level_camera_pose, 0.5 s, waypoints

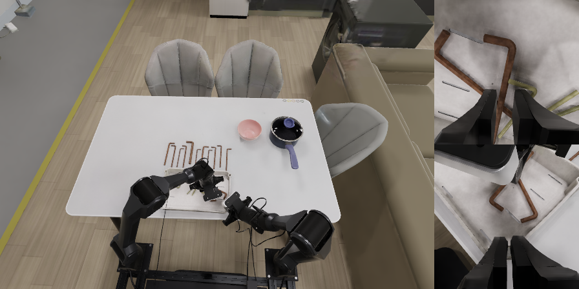R 51 992 341, -48 72 50, 72 0 70, 2. L -42 1020 439, 3 99 10, -96 6 -26, 16. Camera 1045, 0 83 56, 100 0 0
R513748335452572550572500570002 L490755360503599510404506474016

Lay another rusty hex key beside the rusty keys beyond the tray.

R513748335452573549572500570003 L491752362499600509403501475015
